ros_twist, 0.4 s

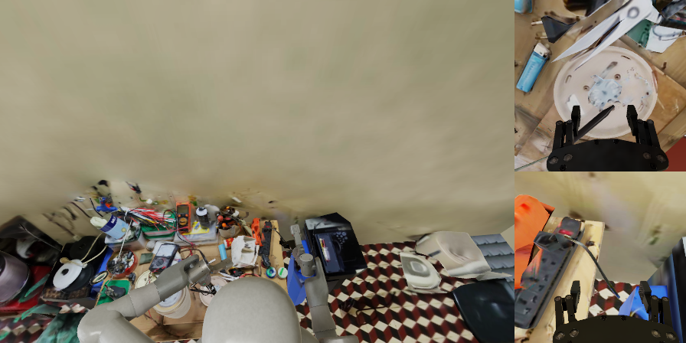R 564 -216 90, 80 14 -58, 16 -99 -2, 69. L 348 188 75, 5 -8 -100, -84 -55 0, 56. Camera -40 -5 1321, 67 -5 -74, -7 -100 0

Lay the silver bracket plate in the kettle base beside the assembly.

right_twist: {linear: {x: 0.000, y: 0.000, z: 0.000}, angular: {x: 0.00, y: 0.00, z: 0.00}}
right_gripper: {position: 0.069}
left_twist: {linear: {x: -0.003, y: -0.002, z: -0.023}, angular: {x: 0.09, y: 0.07, z: 0.00}}
left_gripper: {position: 0.057}
